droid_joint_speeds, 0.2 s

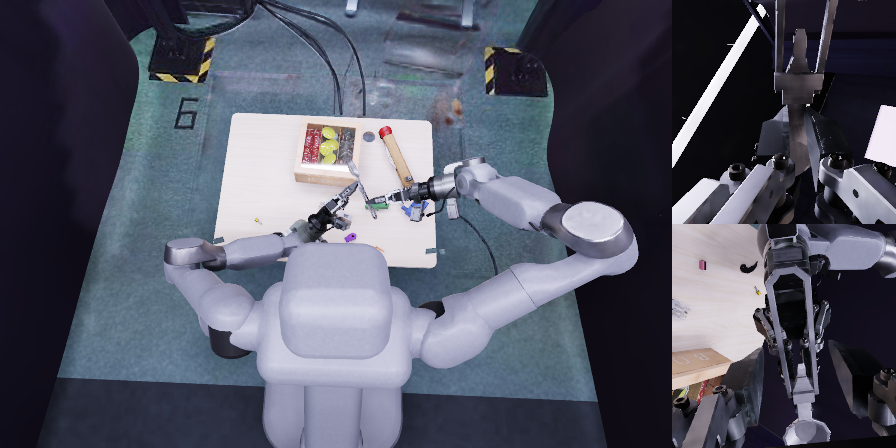R joints 75 38 -138 107 -56 24 48, 378 -92 296, -4 88 -47, -44 41 80, 46. L joints 22 -53 64 -93 43 21 -66, 430 -45 304, 51 -62 59, 44 -41 -80, 12. Camera -40 0 1374, 30 1 -95, 4 -100 0

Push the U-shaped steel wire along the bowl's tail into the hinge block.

[-0.02, -0.02, 0.00, -0.01, 0.00, 0.00, 0.03, 0.45, 0.00, 0.00, 0.00, -0.01, 0.01, 0.01, 0.00, 1.00]
